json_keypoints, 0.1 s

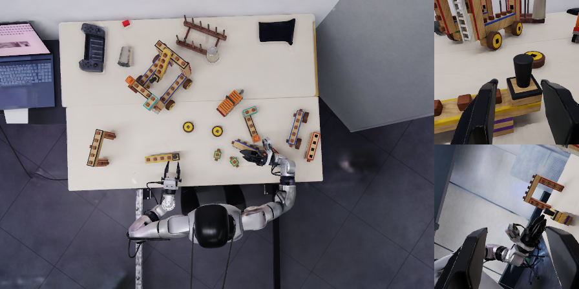R 249 -139 165, 26 94 24, 42 12 -90, 51. L 235 172 84, 98 -17 -8, -18 -98 -6, 37. Camera 240 -24 1505, 5 -1 -100, -9 -100 0
{"right": {"points": [217.6, -251.2, 135.7, 233.8, -143.1, 196.6, 263.4, -134.8, 132.8]}, "left": {"points": [116.8, 192.9, 93.7, 229.5, 144.2, 81.7, 239.6, 199.7, 85.4]}}

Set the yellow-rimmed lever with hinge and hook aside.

{"right": {"points": [217.6, -251.2, 135.8, 233.9, -143.1, 196.8, 263.5, -134.8, 132.8]}, "left": {"points": [103.0, 162.5, 84.2, 222.5, 132.6, 82.2, 223.5, 188.2, 82.9]}}
